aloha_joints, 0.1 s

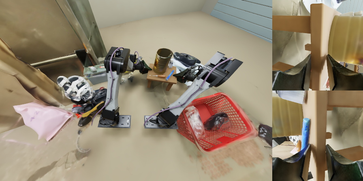R joints -47 137 90 -44 -69 -13, 378 -326 196, 68 65 -36, -12 -38 -92, 31. L joints -12 139 78 26 55 -53, 456 -109 190, 28 -90 -32, -3 -34 94, 30. Camera -81 -1 736, 50 2 -87, 2 -100 -2
[-0.210, 2.424, 1.365, 0.457, 0.965, -0.925, 0.35, -0.818, 2.399, 1.567, -0.762, -1.205, -0.221, 0.35]

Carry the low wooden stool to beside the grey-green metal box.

[-0.193, 2.338, 1.330, 0.521, 0.977, -0.913, 0.00, -0.770, 2.356, 1.588, -0.802, -1.294, -0.239, 0.00]
